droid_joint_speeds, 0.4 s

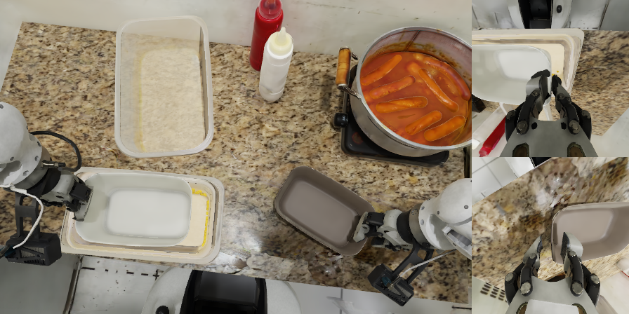R joints 66 -37 -83 -117 -107 -32 -40, 290 -271 47, -14 32 -94, 41 88 23, 37. L joints 102 47 -96 -120 115 -18 59, 268 273 148, -24 -18 -95, -7 98 -17, 3. Camera 239 -9 771, 24 3 -97, 13 -99 0

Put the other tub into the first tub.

[-0.03, -0.01, 0.02, 0.00, 0.00, 0.00, 0.03, 1.00, 0.38, -0.02, -0.06, 0.00, 0.05, 0.02, -0.32, 1.00]
